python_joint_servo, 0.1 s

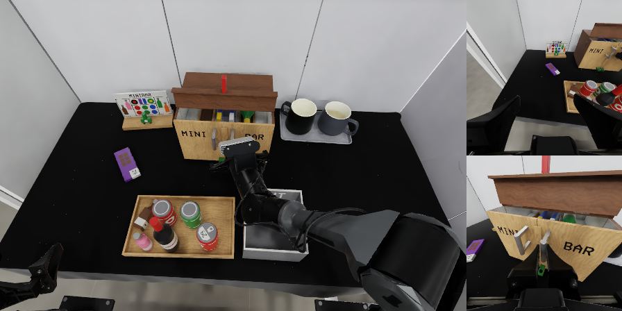R joints 46 105 -50 45 -41 -29, 401 -38 144, 92 29 -24, 30 -95 0, 10. L joints 1 0 -29 2 64 -5, 109 319 198, 84 7 -53, 10 -99 2, 99. Camera 21 -49 638, 57 1 -82, 2 -100 0
right.servo_j([0.801, 1.824, -0.875, 0.789, -0.720, -0.512])
right.gripper.move(0.010)
left.servo_j([0.010, 0.001, -0.513, 0.041, 1.113, -0.083])
left.gripper.move(0.099)

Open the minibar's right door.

right.gripper.move(0.005)
